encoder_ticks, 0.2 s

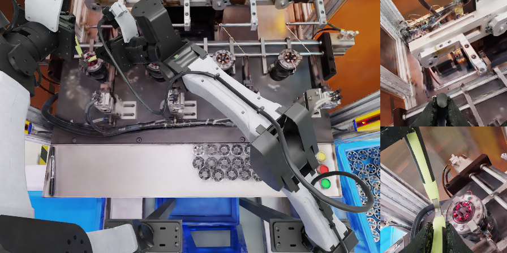R joints 41 147 129 -3 -38 24, 448 308 170, 15 94 -30, 75 -30 -59, 14. L joints 24 99 83 -20 27 39, 483 351 242, 84 -14 -53, -33 -90 -29, 9. Camera 151 86 636, 23 1 -97, 0 -100 -2
2515,3723,3510,2013,1614,2326,14,2319,3176,2991,1818,2359,2492,9

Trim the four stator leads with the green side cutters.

2515,3728,3513,2011,1603,2325,7,2304,3151,2959,1826,2326,2576,0
